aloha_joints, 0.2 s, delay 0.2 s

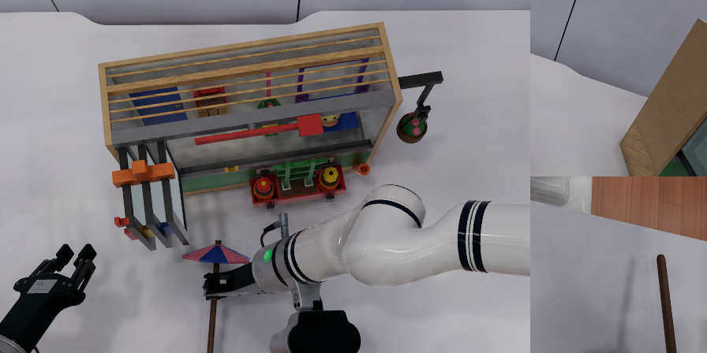R joints 65 100 15 74 94 -28 53, 245 71 65, -8 54 -84, -7 83 55, 8. L joints -20 -70 19 -106 73 71 14, 282 239 141, 81 -31 -50, -9 -90 42, 28. Camera 156 4 868, 30 0 -96, -1 -100 0
[-0.353, -1.224, 0.338, -1.851, 1.267, 1.247, 0.239, 0.52, 1.136, 1.737, 0.264, 1.292, 1.644, -0.482, 0.919, 0.15]

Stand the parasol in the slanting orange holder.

[-0.353, -1.224, 0.338, -1.851, 1.267, 1.247, 0.239, 0.52, 1.171, 1.643, 0.189, 1.483, 1.376, -0.405, 1.237, 0.00]
